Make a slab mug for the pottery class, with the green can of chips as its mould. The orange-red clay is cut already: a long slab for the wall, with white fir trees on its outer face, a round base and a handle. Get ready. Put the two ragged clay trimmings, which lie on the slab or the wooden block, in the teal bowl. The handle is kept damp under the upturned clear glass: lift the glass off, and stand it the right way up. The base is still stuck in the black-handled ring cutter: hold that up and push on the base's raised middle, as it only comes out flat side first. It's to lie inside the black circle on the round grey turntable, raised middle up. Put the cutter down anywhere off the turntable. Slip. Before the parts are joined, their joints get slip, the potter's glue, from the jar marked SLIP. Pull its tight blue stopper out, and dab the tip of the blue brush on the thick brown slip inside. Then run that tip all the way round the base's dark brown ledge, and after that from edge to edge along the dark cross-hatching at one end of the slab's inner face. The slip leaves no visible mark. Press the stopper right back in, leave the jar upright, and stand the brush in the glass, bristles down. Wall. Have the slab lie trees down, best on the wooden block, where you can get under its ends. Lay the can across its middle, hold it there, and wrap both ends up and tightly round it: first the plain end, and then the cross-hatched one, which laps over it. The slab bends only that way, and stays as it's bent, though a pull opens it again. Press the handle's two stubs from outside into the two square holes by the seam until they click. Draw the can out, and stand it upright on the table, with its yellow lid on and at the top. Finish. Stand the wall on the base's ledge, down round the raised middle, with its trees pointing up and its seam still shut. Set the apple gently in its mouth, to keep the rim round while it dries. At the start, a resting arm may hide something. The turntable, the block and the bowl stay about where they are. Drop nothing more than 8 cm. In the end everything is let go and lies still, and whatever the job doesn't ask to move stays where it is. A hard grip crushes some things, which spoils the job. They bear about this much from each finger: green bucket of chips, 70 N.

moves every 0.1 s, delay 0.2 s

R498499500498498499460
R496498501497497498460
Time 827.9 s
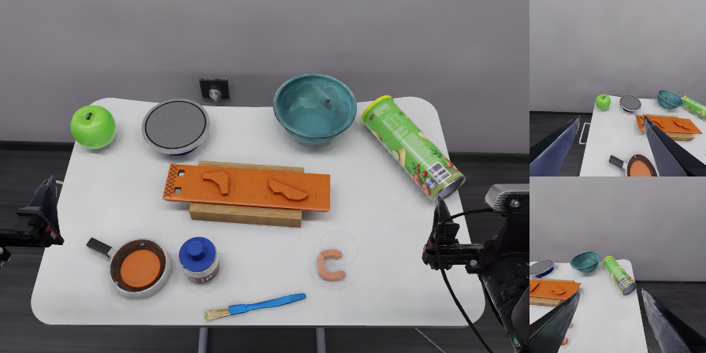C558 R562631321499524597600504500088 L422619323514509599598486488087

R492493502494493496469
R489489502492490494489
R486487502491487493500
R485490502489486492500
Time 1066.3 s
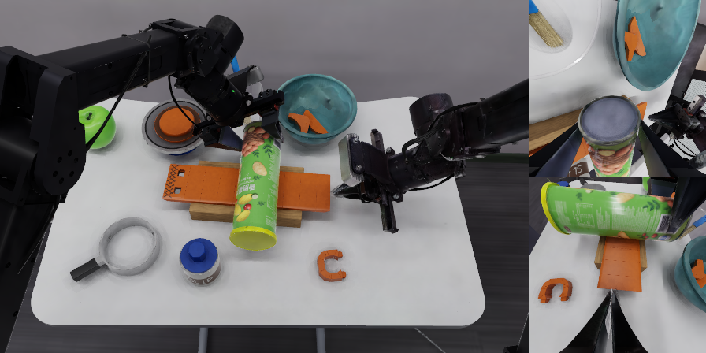C558 R528667343424564506503495600000 L497660368554584498584446496067

R501496507498506506500 L500502500
R500496505499504505500
R499495504500502505500
R498495504501500505500 L499502500
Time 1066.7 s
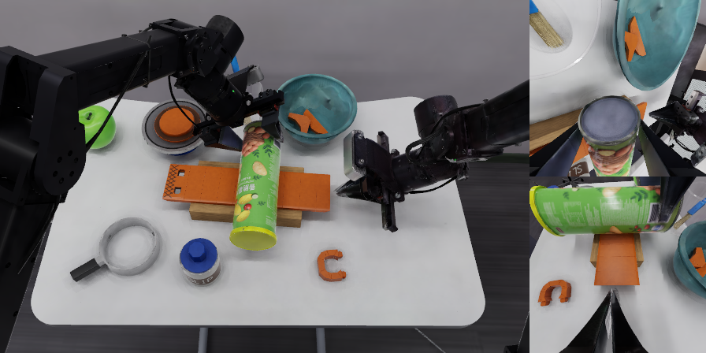C558 R529668343423564508511501599000 L497660368554584498584446496067

R498495504502500505500
R497494504502500504500
R497494504502500504500 L499502500
R497494504502500504500 L500502500
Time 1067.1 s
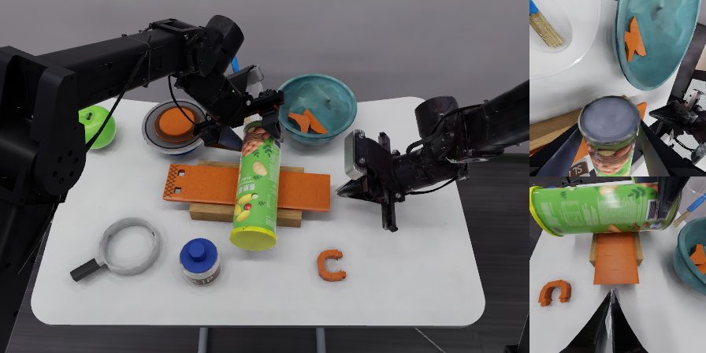C558 R529668343423564508512502599000 L497660368554584498584446496067

R498494504502500504500
R498494504502500504500
R498494504502500504500
R498494504502500504500 L499502500
R498494504502500504500 L499502500
R498495503502500504500
R498496502502500503500
R499498501
L499502500
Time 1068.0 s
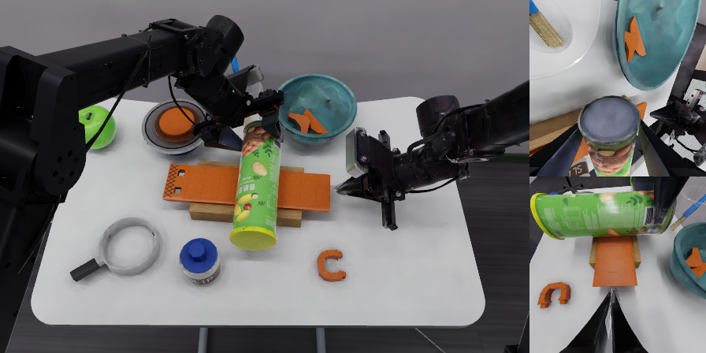C558 R529667344421561509512501599000 L497660368554584498584446496067

hold
R499503501
R499507501
R498516501500499500500
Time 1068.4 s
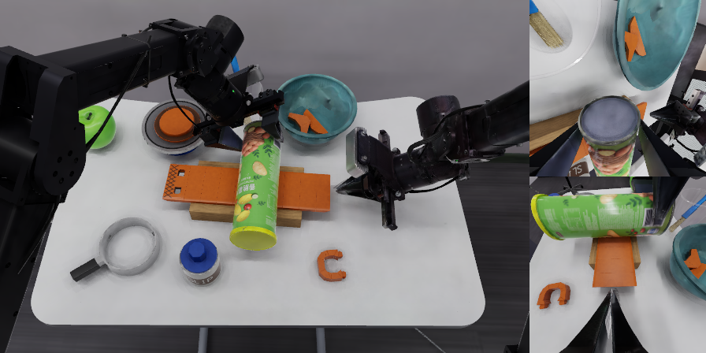C558 R528667344421561509512501599000 L497660368554584498584446496067

R496521501
R492519501 L499502500
R488514503
R487507503
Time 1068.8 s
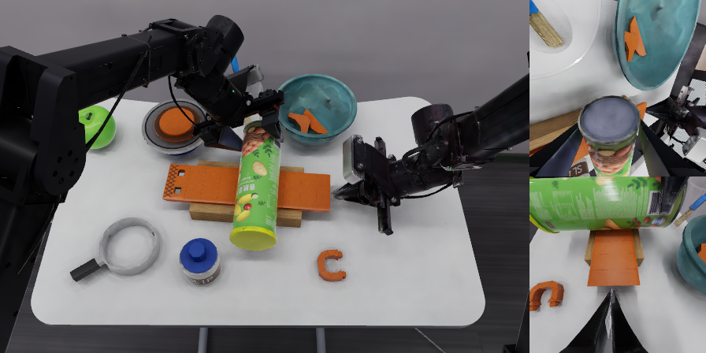C558 R527673344421561508511501599000 L497660368554584498584446496067

R487504502 L499502500
R492496502
R496490501499500498500
R496482500 L499502500
